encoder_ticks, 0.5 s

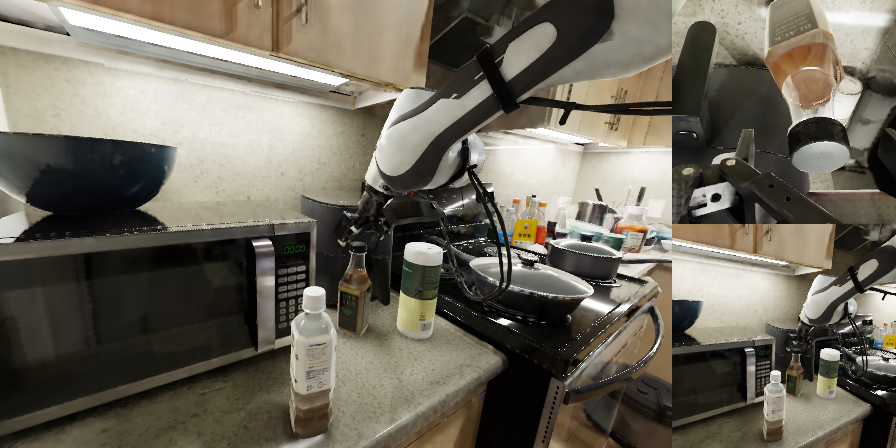R joints 3 24 4 -102 -2 152 2, 750 91 200, 41 5 -91, -13 99 0, 88. Camera 261 423 386, 85 -48 -21, -48 -88 5
2084,2320,2094,883,2022,3775,2076,88

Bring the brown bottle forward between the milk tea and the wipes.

2085,2320,2092,882,2020,3777,2076,49
